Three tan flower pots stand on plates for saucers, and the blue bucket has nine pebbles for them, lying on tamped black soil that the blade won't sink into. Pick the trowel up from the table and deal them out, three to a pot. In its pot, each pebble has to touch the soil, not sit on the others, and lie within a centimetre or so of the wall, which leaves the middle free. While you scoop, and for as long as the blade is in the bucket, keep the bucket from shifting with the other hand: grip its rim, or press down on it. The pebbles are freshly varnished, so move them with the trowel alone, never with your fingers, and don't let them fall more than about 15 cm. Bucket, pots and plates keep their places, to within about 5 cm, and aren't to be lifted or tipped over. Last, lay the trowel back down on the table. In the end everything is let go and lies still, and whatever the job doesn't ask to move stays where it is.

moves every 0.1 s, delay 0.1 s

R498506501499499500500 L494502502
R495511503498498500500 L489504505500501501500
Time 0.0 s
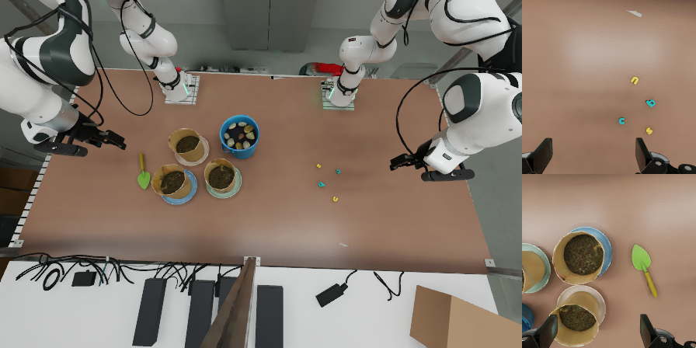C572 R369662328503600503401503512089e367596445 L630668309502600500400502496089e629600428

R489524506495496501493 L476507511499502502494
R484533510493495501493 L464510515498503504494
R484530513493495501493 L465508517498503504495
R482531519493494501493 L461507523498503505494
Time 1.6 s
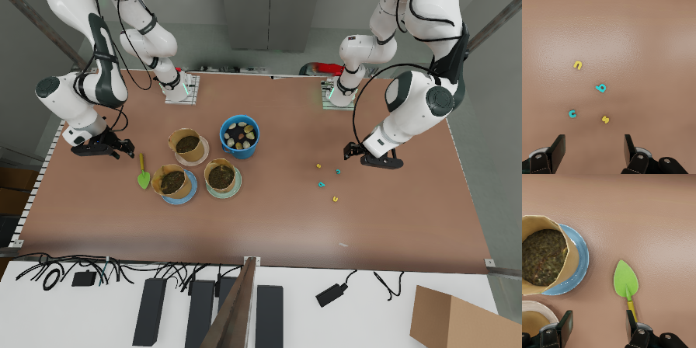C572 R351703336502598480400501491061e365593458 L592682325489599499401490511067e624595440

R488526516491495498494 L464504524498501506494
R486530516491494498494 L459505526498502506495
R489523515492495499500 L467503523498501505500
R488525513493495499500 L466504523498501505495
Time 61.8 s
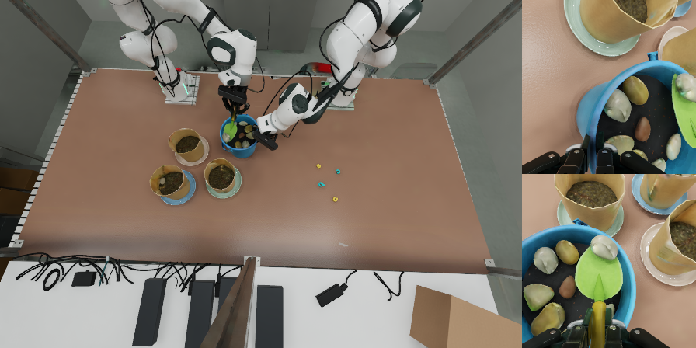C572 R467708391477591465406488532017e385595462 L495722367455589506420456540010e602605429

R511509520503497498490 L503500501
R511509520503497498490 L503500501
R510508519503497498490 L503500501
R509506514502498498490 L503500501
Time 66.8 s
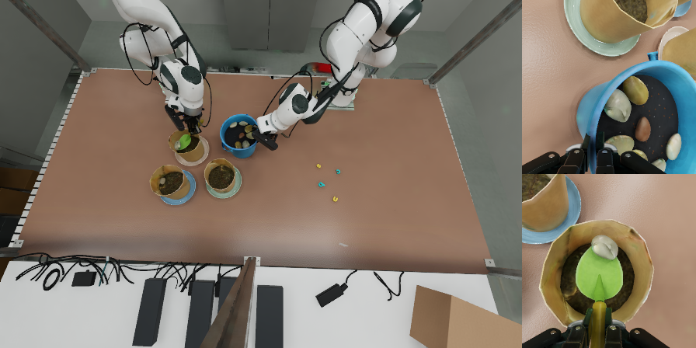C572 R412720377471595493441488579017e376592468 L495722367455589506420456540010e602605429

R491503496515491496490 L503500501
R495502498516488501490 L503500501
R498502499518486505490 L503500501
R501504499520484508490 L503500501
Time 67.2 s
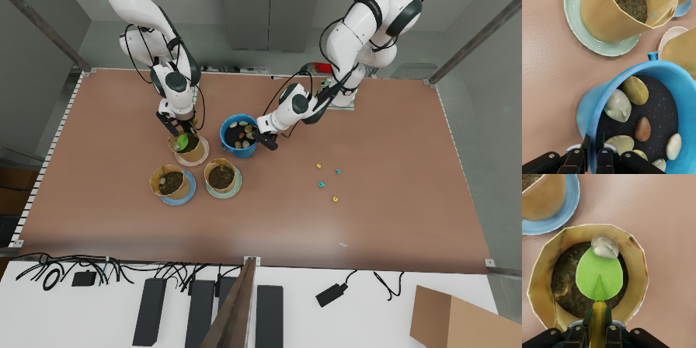C572 R408720377475597503433481572017e375593465 L495722367455589506420456540010e602605429

R502505498521482509490 L503500501
R502505498520482510490 L503500501
R501505498518483511490 L503500501
R500502500514486509490 L503500501
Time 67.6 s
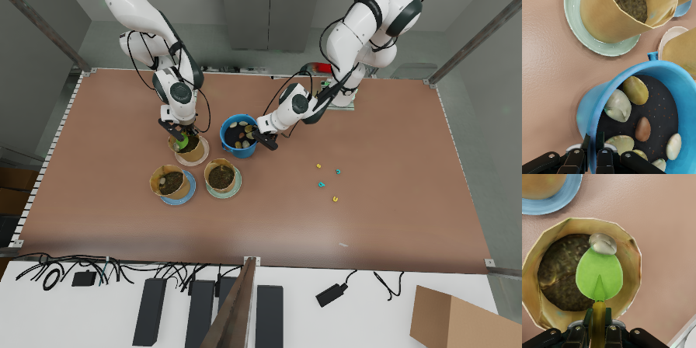C572 R407720379469594515425466556017e376594458 L495722367455589506420456540010e602605429

R499499503511489507490 L503500501
R500493506505494504490 L503500501
R501488508501499502490 L503500501
R507481512495504500490 L503500501
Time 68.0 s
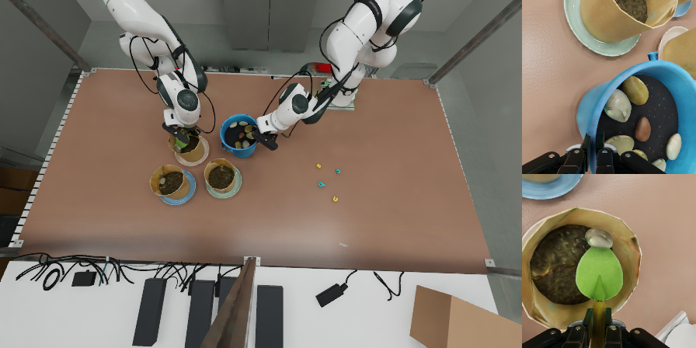C572 R407720380465591521422459547017e377595454 L495722367455589506420456540010e602605429

R512473517491509498490 L503500501
R516466524486511498490 L503500501
R517463530483512498490 L503500501
R514461541481508498490 L503500501
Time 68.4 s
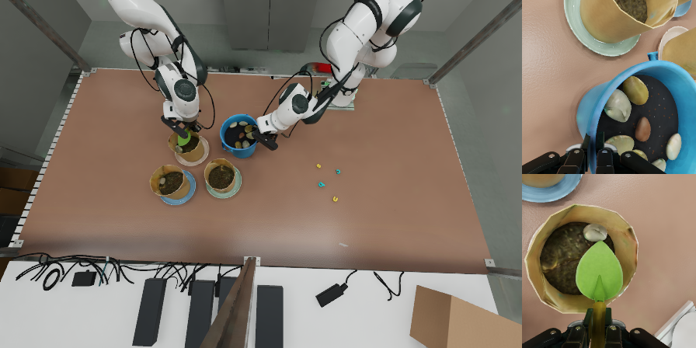C572 R412713382469594517425465556017e376593462 L495722367455589506420456540010e602605429

R510460549480504498490 L503500501
R503462553481499498490 L503500501
R498463554483496498490 L503500501
R494472545486496499490 L503500501
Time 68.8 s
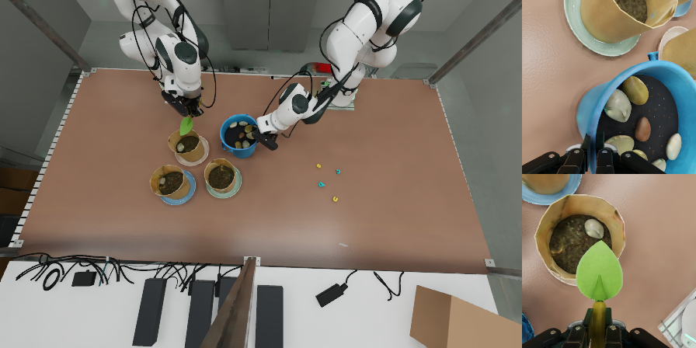C572 R417702394473596502426478564017e372593485 L495722367455589506420456540010e602605429

R492480535489496499490 L503500501
R492490522494498500490 L503500501
R494497513 L503500501
R496501507 L503500501
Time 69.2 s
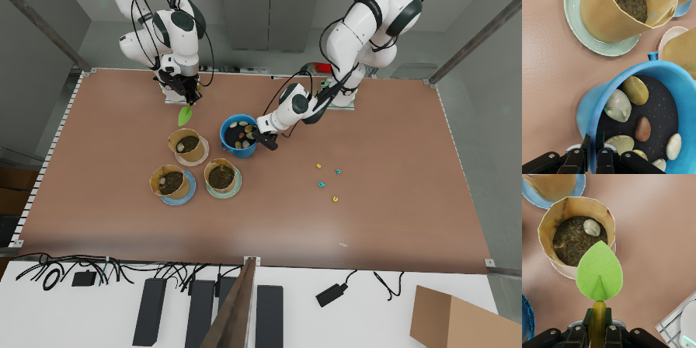C572 R417695403475596489423487563017e365598504 L495722367455589506420456540010e602605429

R499502504 L503500501
R500502504 L503500501
R500501503 L503500501
R500501503 L503500501
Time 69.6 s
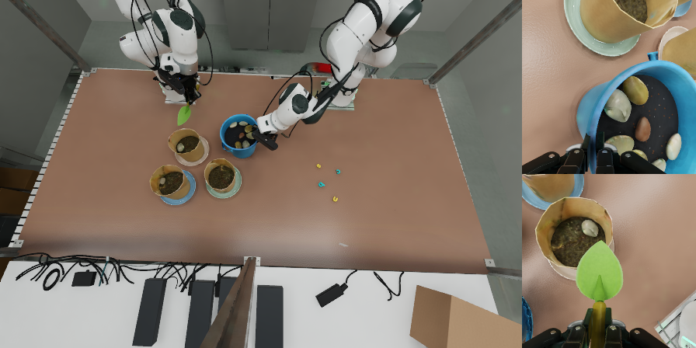C572 R416695404475596489423487563017e364599505 L495722367455589506420456540010e602605429

R501500503 L503500501
R501500502 L503500501
L503500501
L503500501
L503500501
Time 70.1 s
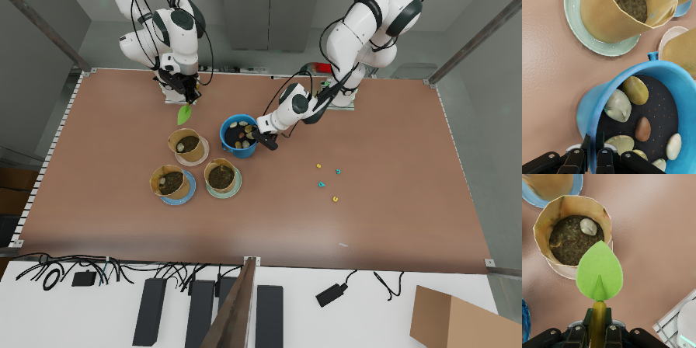C572 R416695405474596490423486562017e364599505 L495722367455589506420456540010e602605429

L503500501
R505499500500498499490 L503500501
R509499500499496499490 L503500501
R520499501499491497490 L503500501
R529498500498486495490 L503500501
R539497498497480492490 L503499501
R544497497497477491490 L503499501
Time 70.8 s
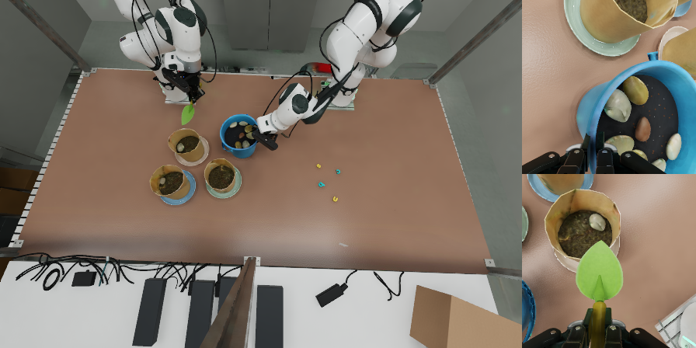C572 R421695406477597487418489556017e362599505 L495722367455589506420456540010e602605429

R546498495498475490490 L503499501
R547499493499474490490 L503498501
R547501489500474490490 L503498501
R547502486502474490490 L503498501
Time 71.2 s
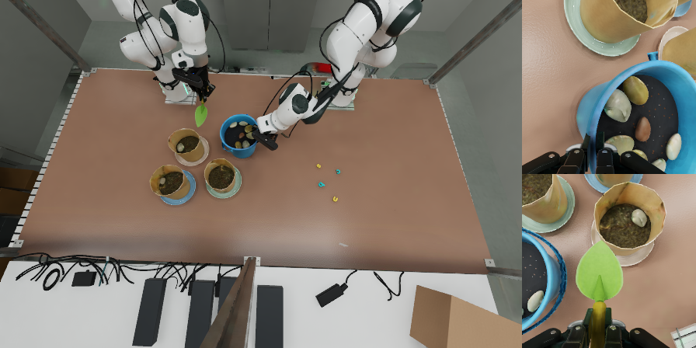C572 R434693405490597480406498534017e360598504 L495722367455589506420456540010e602605429

R548502482503473490490 L503498501
R550500480504473490490 L503498501
R551500477504474491490 L503498501
R550502476505476491490 L503498501
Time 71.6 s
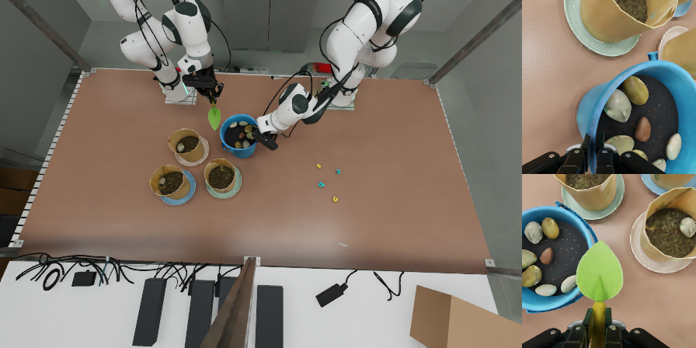C572 R447693402505598480401507508017e360596496 L495722367455589506420456540010e602605429

R538502479504483494490 L503498501
R533506480504485495490 L503498501
R529508481503487495490 L503498501
R528509483502488495490 L503498501
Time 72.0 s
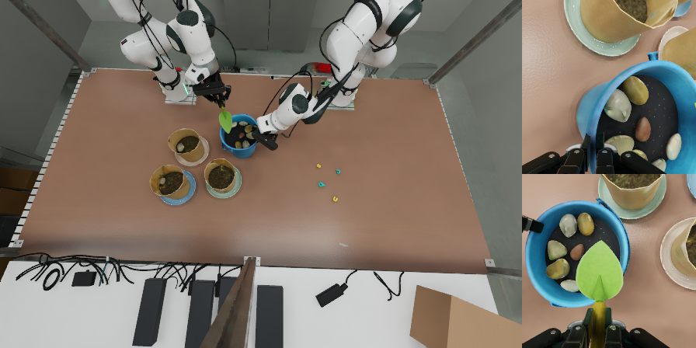C572 R457694398514598486401513491017e364593486 L495722367455589506420456540010e602605429

R522507486502491496490 L503498501
R519507487501493497490 L503498501
R516506487501494497490 L503498501
R515506488501494497490 L503498501
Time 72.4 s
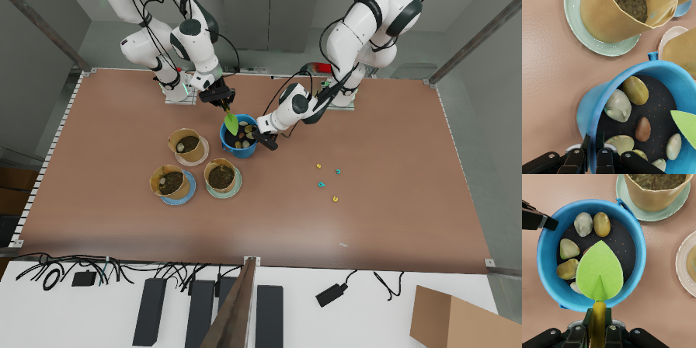C572 R462697396517598489403515483017e367592480 L495722367455589506420456540010e602605429

R514506488501494497490 L503498501
R514506488501495498490 L503498501
R513506488500495498490 L503498501
R514506488500495497490 L503498501
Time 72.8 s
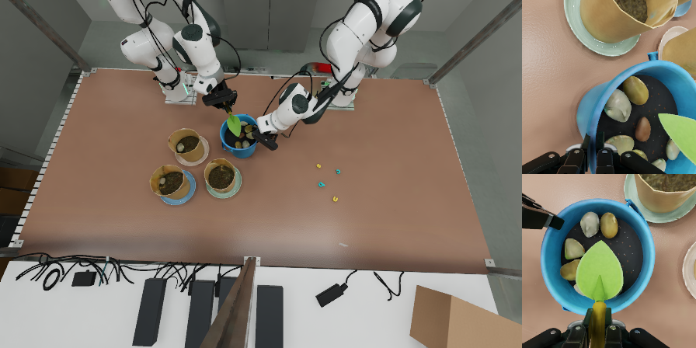C572 R464699395519598491404517479017e369592477 L495722367455589506420456540010e602605429

R512504489500496497490 L503498501
R509503490500497498490 L503498501
R507501490 L503498501
R506500491 L503498501
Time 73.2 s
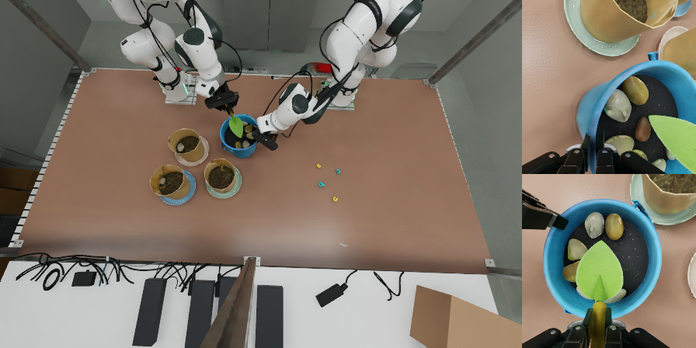C572 R465700394520598492404517476017e371592475 L495722367455589506420456540010e602605429

R506499492 L503498501
R505499492 L503498501
R505500493 L503498501
R504501495 L503498501
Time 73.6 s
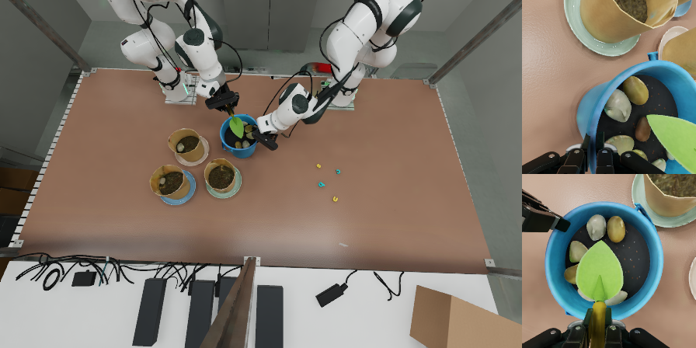C572 R466700393520598492405518475017e371592474 L495722367455589506420456540010e602605429

R503501497 L503498501
L503498501
L503498501
L503498501
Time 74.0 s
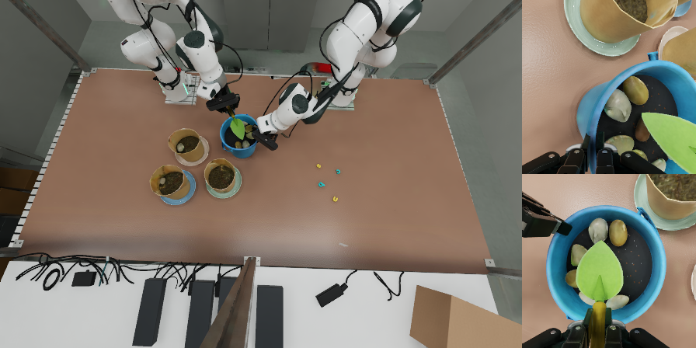C572 R467700391521597492405519475017e372592472 L495722367455589506420456540010e602605429

R499499501 L503498501
R498499501 L503498501
R498499501 L503498501
R498499501 L503498501
R498499501 L503498501
R498499501 L503498501
R498499501 L503498501
R498499501 L503498501
R498499501 L503498501
R498499501 L503498501
R498499501 L503498501
R498499501 L503498501
R498499501 L503498501
R498499501 L503498501
R497507502498500499490 L503498501
R497515503496500498490 L503498501
R496526504495500498490 L503498501
R495534506494499498490 L503498501
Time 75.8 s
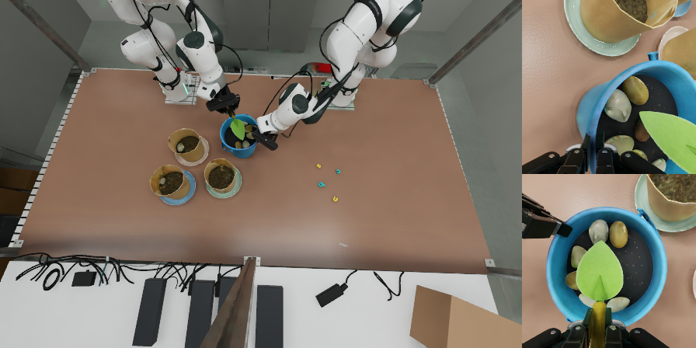C572 R467702391522597490405519475017e372592472 L495722367455589506420456540010e602605429

R496530507498498499490 L503498501
R498524506501498500490 L503498501
R500515504508497502490 L503498501
R503509502512496503490 L503498501
